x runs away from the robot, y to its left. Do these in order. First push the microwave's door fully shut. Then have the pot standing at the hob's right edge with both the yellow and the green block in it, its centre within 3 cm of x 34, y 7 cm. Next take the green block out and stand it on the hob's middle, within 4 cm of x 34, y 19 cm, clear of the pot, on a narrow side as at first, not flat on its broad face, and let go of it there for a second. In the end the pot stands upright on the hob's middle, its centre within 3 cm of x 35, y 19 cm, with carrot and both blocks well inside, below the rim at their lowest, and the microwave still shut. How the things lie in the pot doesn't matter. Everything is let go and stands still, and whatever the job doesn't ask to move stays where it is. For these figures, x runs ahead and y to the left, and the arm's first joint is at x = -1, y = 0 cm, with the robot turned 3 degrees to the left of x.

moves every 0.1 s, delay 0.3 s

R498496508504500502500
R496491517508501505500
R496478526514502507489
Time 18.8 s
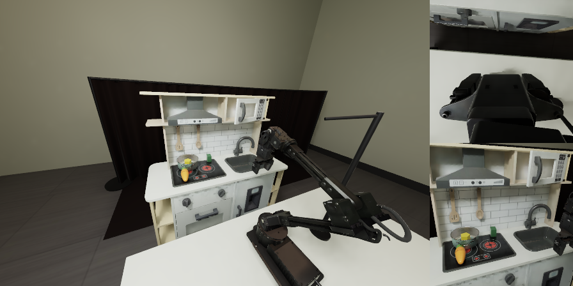C522 R549572359495599512410501456052

R496467532518503509489
R496459538522504510483
R496454542524504511489
R496453542524504512484
R498453543524504512489
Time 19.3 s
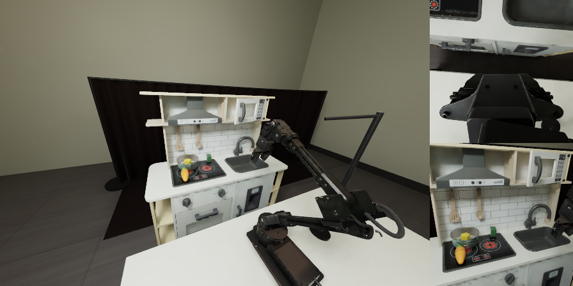C522 R547562368486594532410501456039

R499453543524504512484
R499453543524505512490
R492462541519504509491
R487470538514503506495
R479483534508501503500
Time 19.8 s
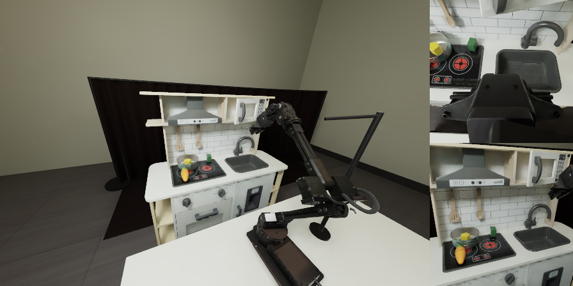C522 R544538388470566569408500460015

R475492530503499502500
R473497527
R473499526
R473500527
R474501527
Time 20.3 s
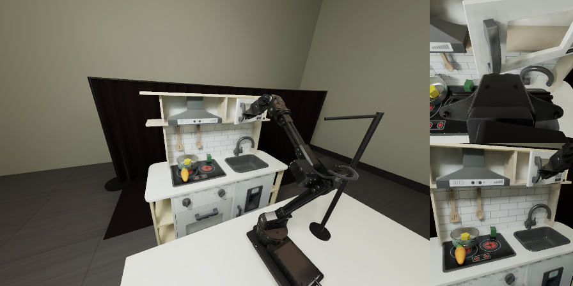C522 R538526404470550581407502464006

R476503527
R478503527
R482505524499499500500
R485507520497499500500
R489506515
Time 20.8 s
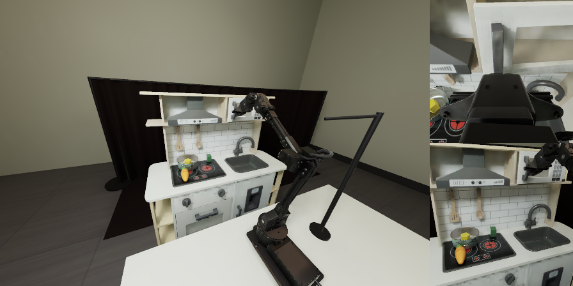C522 R528525415469550581407502463006

R490504514
R492500512
R494498511502500503500
R496499505503500503500
R497499499504500503500
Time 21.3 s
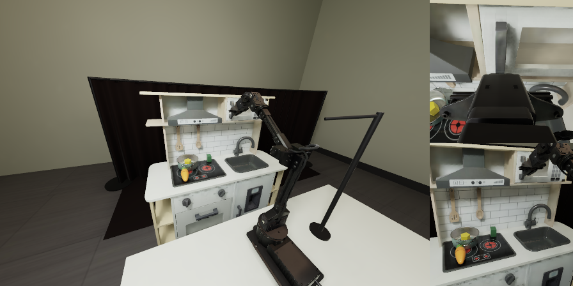C522 R526526419470553579407502463006

R499498498505500503500
R500496497504500503500
R500498497500500501500
R500499500
R500497501
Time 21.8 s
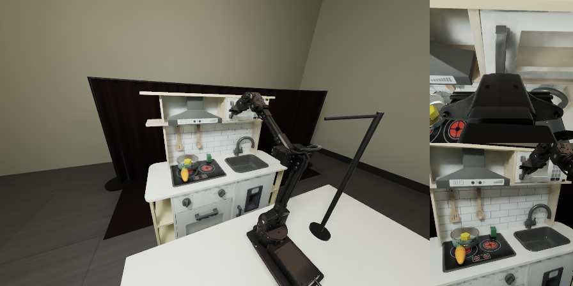C522 R526525419469549581407503463006

hold
hold
hold
hold
hold
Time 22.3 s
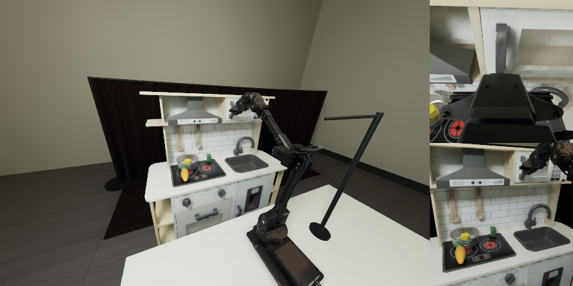C522 R526525419469550581407502463006

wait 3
R494503493
R489505486501500500500
R479513476500499499500
R471518467499499499500
R460535469490498495508
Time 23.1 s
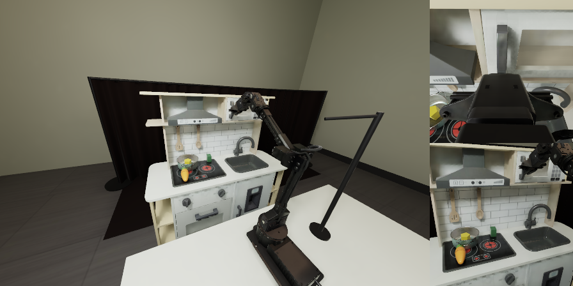C522 R525525418469550581407501463006

R454549476481497491508
R451552483477496490515
R450550489477496491511
R451550490476497491516
R452551490475498491511
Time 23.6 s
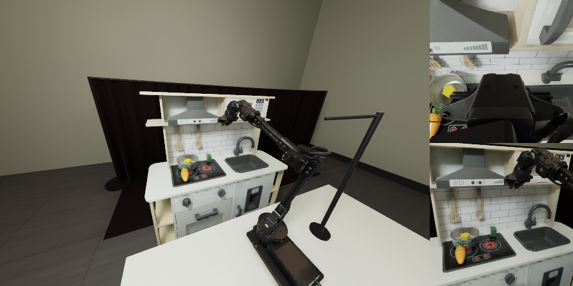C522 R510540406473565571406500465015

R453553490475498490516
R455554491475498489511
R460550494479498490512
R466548497482499491507
R477540505490500495505
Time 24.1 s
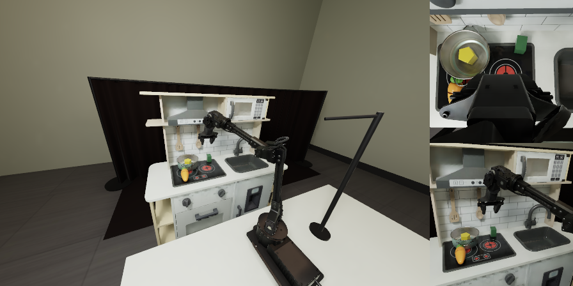C522 R489564401484592536407498463040

R485534513496500499500
R495526512498500499500
R502520510498500498500
R505508506500501498500
R504497503502501499500
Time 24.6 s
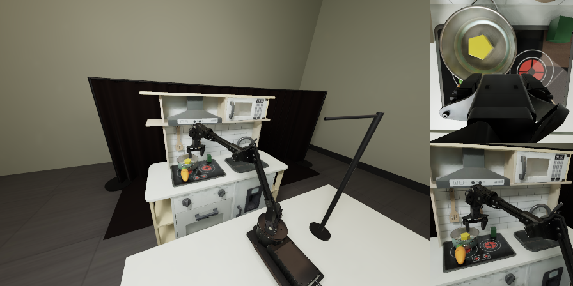C522 R477582402492598516408499462050

R502496502
R502499502
R502500502
R501499501
hold
R502500502
R502500502
hold
R502500502
hold
R502500502
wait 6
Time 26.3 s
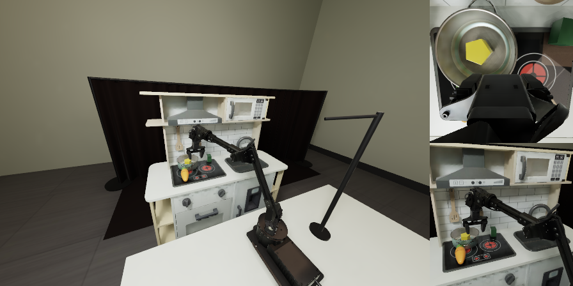C522 R477584403493599515407499463050

hold
R501506500500500502500
R501512500500501503500
R502518501
R502522503501501500500
R498519512504501500500
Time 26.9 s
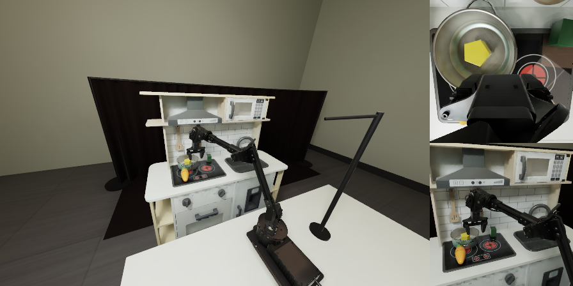C522 R477586404493598517407499463050

R494512521508500501500
R494507523508500502500
R494507521506500502500
R500501514504500502486
R507499507502500501486
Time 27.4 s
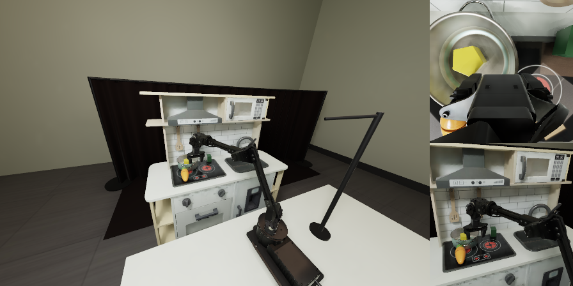C522 R476594408491597523408501462050

R508496504501500501477
R508495504500500501484
R506495504499500502479
R506497503499500501487
R503500501499500500490
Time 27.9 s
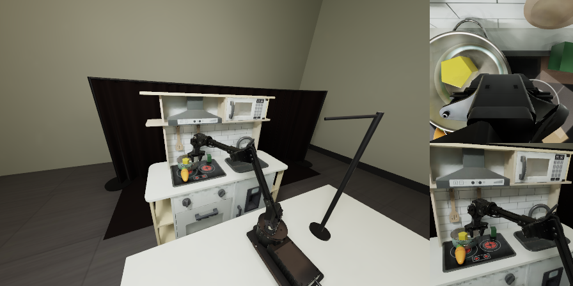C522 R476594413489595529407500463027

R501502498
R500502499499500500491
R500501499499500499492
R500502499499500500492
hold
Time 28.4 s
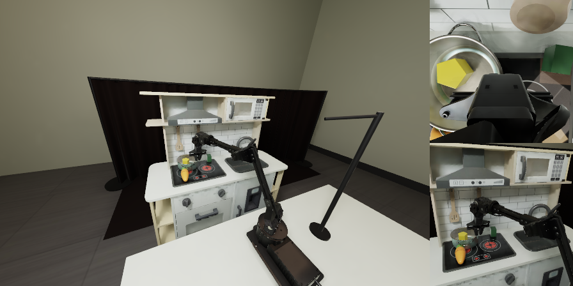C522 R478593414488595529407500463008

hold
R503491498
R507482498499501501493
R509477497
R510474499
R507476500501500503493
R506480500501500503493
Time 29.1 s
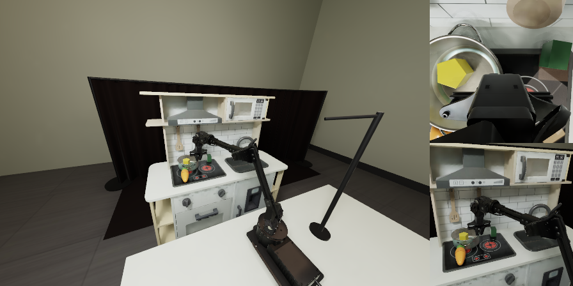C522 R479592413491596526407501463007

R502491501
R499498501502500501494
R499498501
R500497501
R498496500
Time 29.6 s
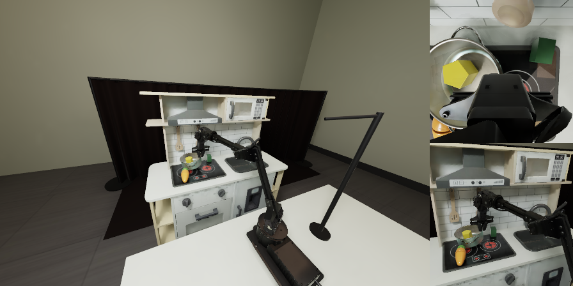C522 R482586412490596526407501463006

R499496500
R499497500
R499497500
R499496500
R499496500
R500497500
R500497500
R499496500
R499495500
R499496500
R499497500
R499497499
R500497500
R499496500
R499497499
R500497500
R499496500
R499496500
R500497500
R500497500
R499496500
R499496500
R508497498
R517497498500500502494
R532494496
R543492496502501503494
R548491495502501503494
R548490494502502503494
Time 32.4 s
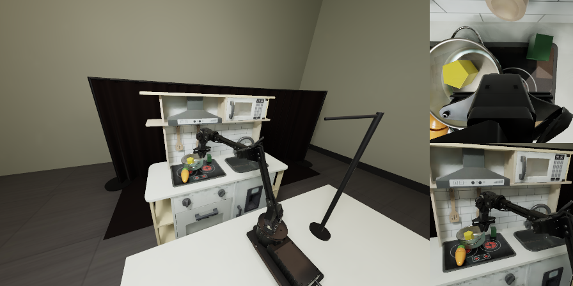C522 R486587411490596526408501462006

R549490494502502502494
R549491494502502502494
R545496495502502503494
R542502495502502502494
R529509498502503502494
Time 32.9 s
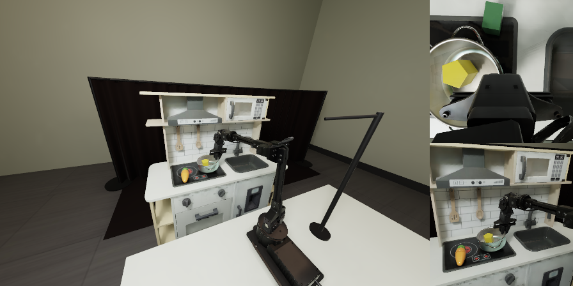C522 R508587408490596526408500461006

R516515499501503502494
R507518500
R504521500498500498494
R502518499497500498514
R502514499497499498512
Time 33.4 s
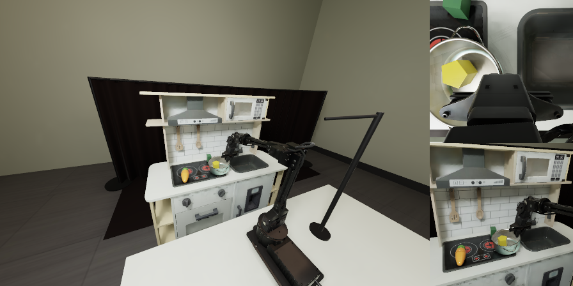C522 R521589407486594530407498464006

R502510499497499498509
R501502501
R500502500
R501503500
R500499501
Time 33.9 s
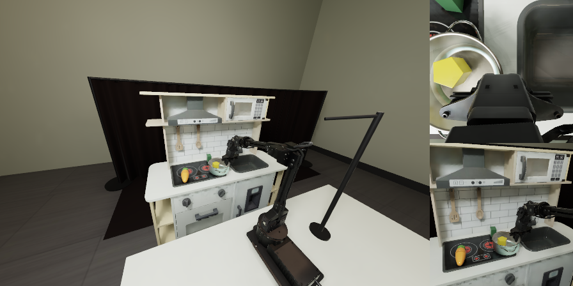C522 R522594406487595528407498463018

R499496501500500498500
R500498501
hold
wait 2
R500488498500499501500
R500477495
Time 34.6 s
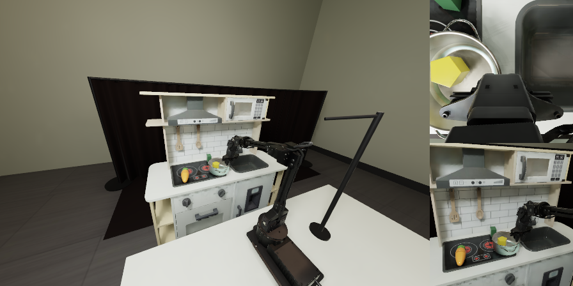C522 R523594406489595528407500463018

R492464498505504502509
R484456501509506503509
R463472516516510507519
R447492530520515511514
R446506527512513506516
R452514519502510501510
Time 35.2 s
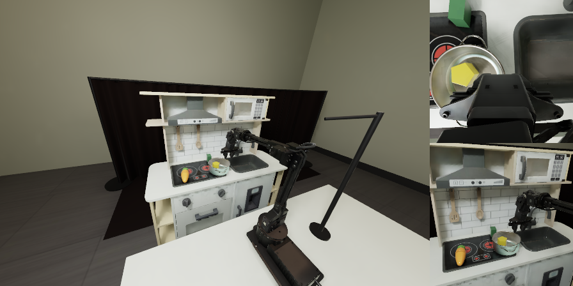C522 R520581408489593536404500471028

R460518512491505497507
R466522506482501494500
R475519504483500495500
R484517503487499496500
R494510502494499498500
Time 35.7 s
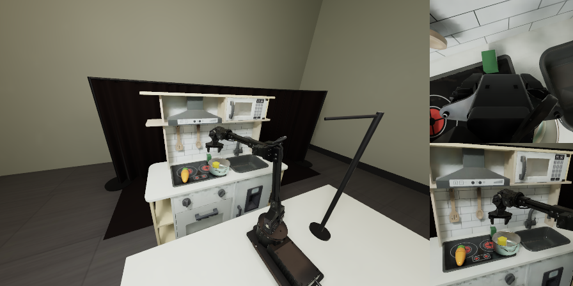C522 R499581419493588547400496493048

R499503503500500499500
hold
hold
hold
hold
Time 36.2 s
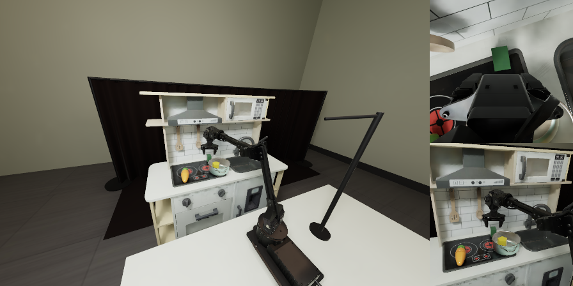C522 R495586420498594534400500494049

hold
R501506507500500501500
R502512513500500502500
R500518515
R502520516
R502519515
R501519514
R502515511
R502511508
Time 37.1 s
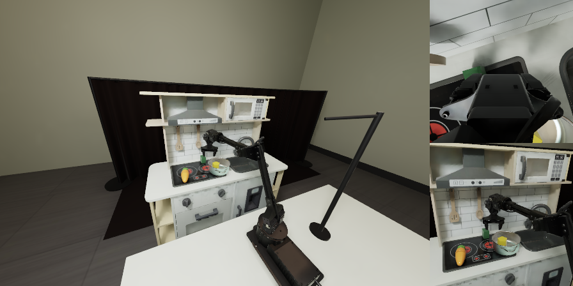C522 R494592425497594534400500493049

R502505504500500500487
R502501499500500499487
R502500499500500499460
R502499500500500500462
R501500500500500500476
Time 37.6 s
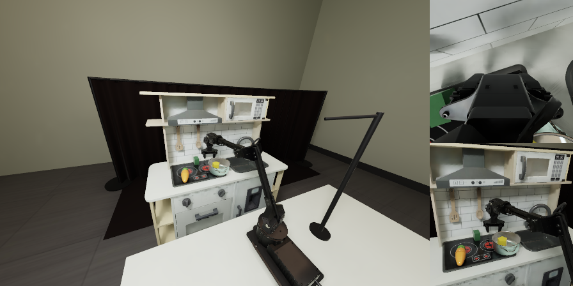C522 R495597428498594534400500493041

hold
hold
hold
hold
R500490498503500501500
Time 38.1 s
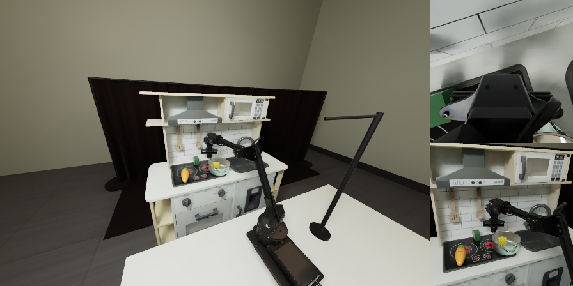C522 R495597428498594534400500493000

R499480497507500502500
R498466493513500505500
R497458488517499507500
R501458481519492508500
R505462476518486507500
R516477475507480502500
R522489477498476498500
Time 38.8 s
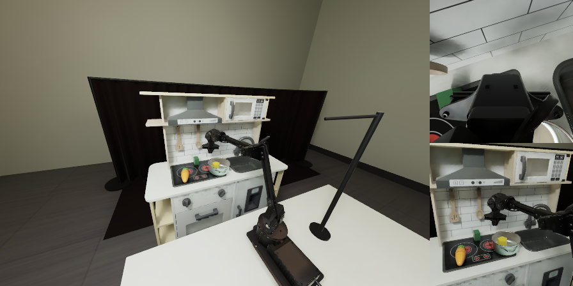C522 R496585427492586551400495491000

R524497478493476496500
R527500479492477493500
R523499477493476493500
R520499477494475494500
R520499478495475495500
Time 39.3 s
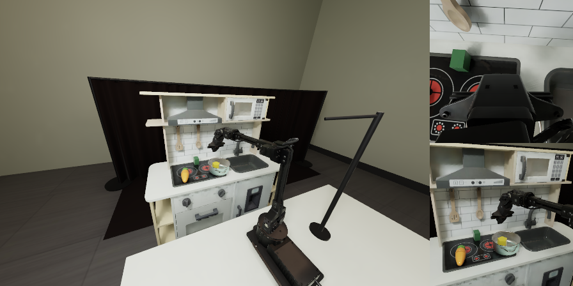C522 R502578415471584546413497451000

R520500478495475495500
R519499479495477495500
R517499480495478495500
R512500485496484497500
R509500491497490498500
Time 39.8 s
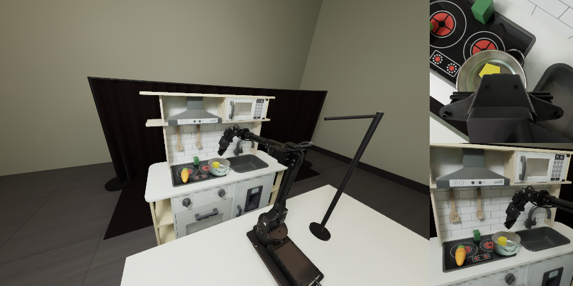C522 R511579404466591523446501416000

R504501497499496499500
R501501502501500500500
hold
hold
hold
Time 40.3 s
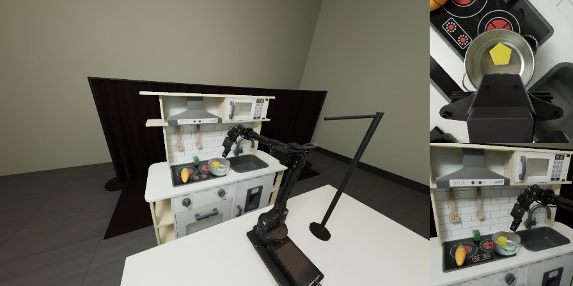C522 R515579399468594512465500406000

hold
R490502504500505499514
R479503508501510499508
R464506510500517499514
R451508511500523499509
R446512509498525498520
R444515507496525497515
R445515508497524497520
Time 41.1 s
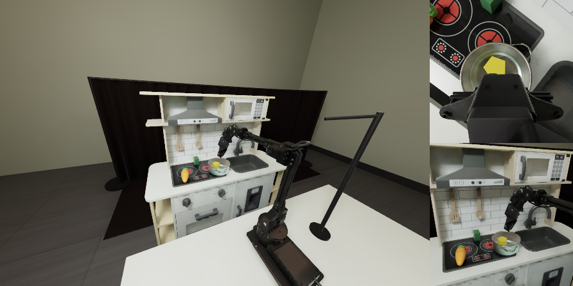C522 R508580404472594520444501417013

R447516508497524496513
R457518505497518497514
R464520503498513498508
R480522501499507498505
R489522499
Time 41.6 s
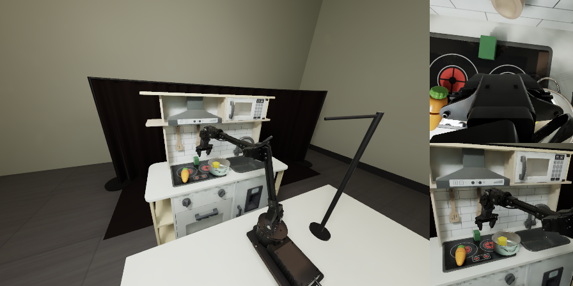C522 R484584410485595529411500455043

R496509497
R498499497499500500500
R498497497
R498498497
R498500497
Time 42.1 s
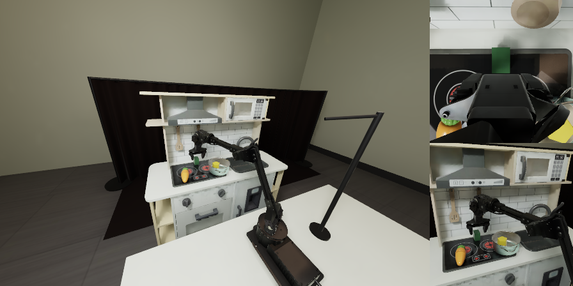C522 R478590412489595529407500463049

R498500497
R499500497
R499500497
R498500497
R497500497
R498500497
R498500497
R498499497
R498499498
R498500497
R499500497
R499499497
R498499498
R498500497
R499500497
R498500497
R498500498
R498500497
R499500497
R499500497
R498500497
R498500498
R497505506
R496511513500499501500
R494517516
R494519517498500501500
R495516513
R497513510
R500506505500501500487
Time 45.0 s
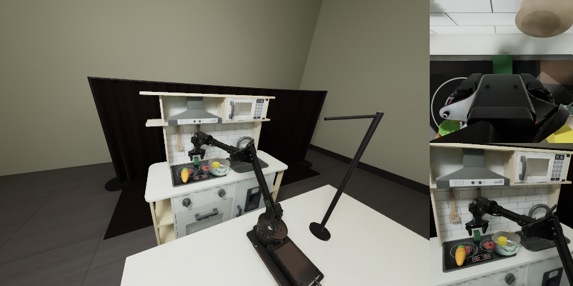C522 R476593415488595529407500463049

R502500501500501499487
R503499500500501499460
R501499500500500499462
R501499500500500500474
R500500500500500500474
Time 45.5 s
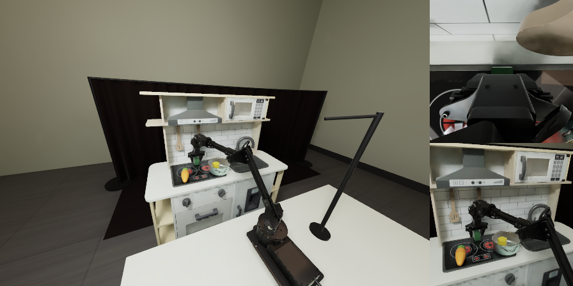C522 R475597419488595528407499464032

R500499500500500500474
R498490494502500500490
R497482487504500501490
R502469481507499503490
R508462477509499504490
R522457479510496504490
R535457483510493504490
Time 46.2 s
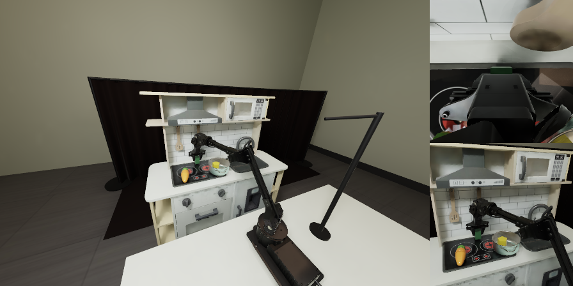C522 R476594417489594531407501464026

R540470483504484503490
R539481482499477502490
R542491484495476499490
R543495485494475497490
R542496487495476497490
